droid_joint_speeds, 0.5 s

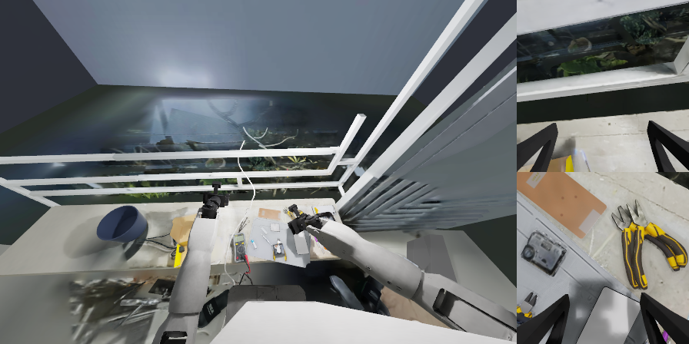R joints -14 -44 55 98 -57 -44 -21, 461 -151 83, 36 20 -91, 49 -87 1, 69. L joints -7 9 0 -97 0 39 0, 589 290 182, 78 8 -62, -2 -99 -15, 89. Torso joints -310. Base. Camera 161 61 918, 63 0 -77, 0 -100 1

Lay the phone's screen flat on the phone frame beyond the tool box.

[0.32, -0.03, -0.17, 0.16, -0.50, 0.25, -0.64, 0.09, 0.00, 0.00, 0.00, 0.00, 0.00, 0.00, 0.00, 0.01, 0.000, 0.000, 0.000, 0.000]
